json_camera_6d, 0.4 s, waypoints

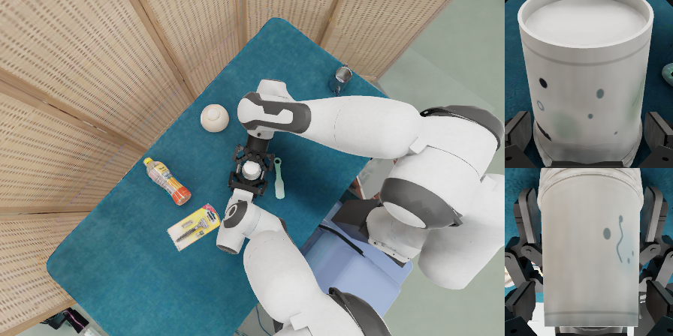R -9 21 861, -22 86 45, 96 27 -4, 83. L -3 10 931, 22 -73 65, 96 27 -3, 85. Camera 938, 0 -15 -99
{"right": {"position": [-0.009, 0.021, 0.861], "rotation": [0.154, -0.430, 0.890, 0.963, 0.267, -0.037], "gripper": 0.083}, "left": {"position": [-0.003, 0.010, 0.931], "rotation": [0.152, -0.632, -0.760, 0.963, 0.269, -0.031], "gripper": 0.085}}

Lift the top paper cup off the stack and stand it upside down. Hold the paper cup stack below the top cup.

{"right": {"position": [-0.010, 0.021, 0.860], "rotation": [0.153, -0.423, 0.893, 0.963, 0.266, -0.039], "gripper": 0.053}, "left": {"position": [-0.004, 0.010, 0.931], "rotation": [0.149, -0.633, -0.760, 0.963, 0.268, -0.034], "gripper": 0.073}}
